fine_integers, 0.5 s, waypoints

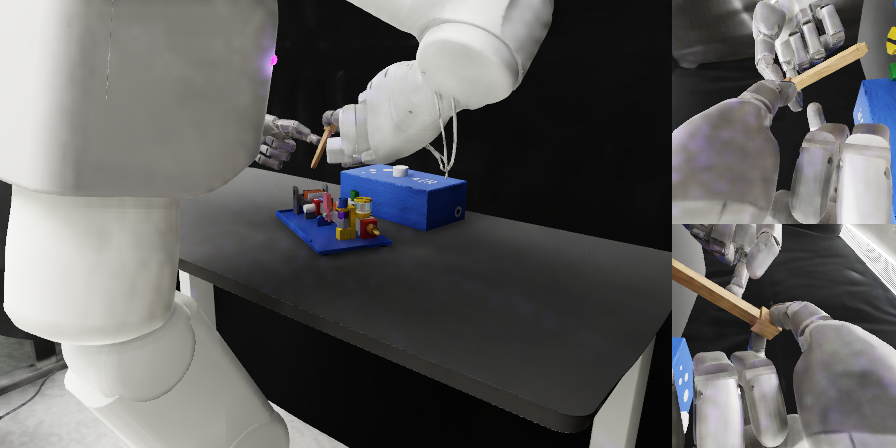R 393 4 209, 1 100 -1, -85 1 53, 13, tips -38 -89 192, -36 -108 192, -19 -80 97, 0 -82 92, 20 -87 81. L 376 37 185, 1 -100 1, 81 1 -58, 19, tips -41 86 194, -39 111 194, -17 78 100, 1 80 93, 21 82 84. Camera -416 -699 347, 73 62 -30, 65 -76 0
39271,389,20926,-8953,16186,15897,1328,-3790,-8851,19160,-3616,-10796,19215,-1916,-7983,9657,25,-8203,9244,2003,-8744,8094,37562,3736,18471,8330,16432,-16454,1946,-4121,8582,19381,-3880,11147,19416,-1661,7817,10029,124,7962,9297,2083,8236,8412

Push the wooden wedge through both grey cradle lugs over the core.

39275,382,20922,-8960,16171,15915,0,-3792,-8846,19163,-3614,-10793,19213,-1923,-7994,9646,25,-8204,9243,1998,-8750,8089,37510,5013,18551,8308,16431,-16468,2131,-4086,8650,19346,-3859,11086,19389,-1661,7817,10029,119,7969,9288,2083,8236,8411
